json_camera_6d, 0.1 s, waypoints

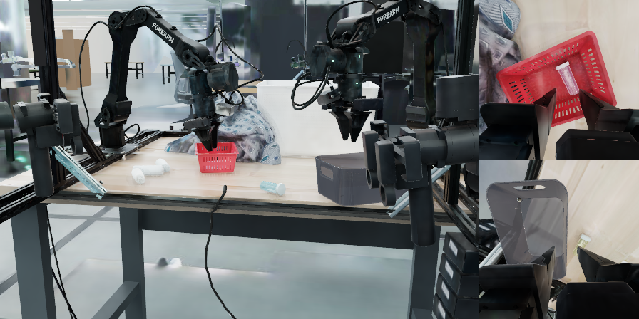R 258 -55 1094, 2 99 12, -32 -11 94, 32. L -77 -39 1274, 17 96 20, -32 25 -91, 32. Camera 316, 0 -97 -22
{"right": {"position": [0.258, -0.055, 1.094], "rotation": [-0.948, 0.060, -0.313, -0.318, -0.108, 0.942], "gripper": 0.032}, "left": {"position": [-0.077, -0.039, 1.274], "rotation": [0.933, -0.091, -0.348, -0.317, 0.250, -0.915], "gripper": 0.032}}

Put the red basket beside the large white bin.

{"right": {"position": [0.258, -0.056, 1.094], "rotation": [-0.948, 0.058, -0.312, -0.316, -0.107, 0.943], "gripper": 0.032}, "left": {"position": [-0.095, -0.053, 1.282], "rotation": [0.655, -0.133, -0.743, -0.697, 0.274, -0.663], "gripper": 0.033}}
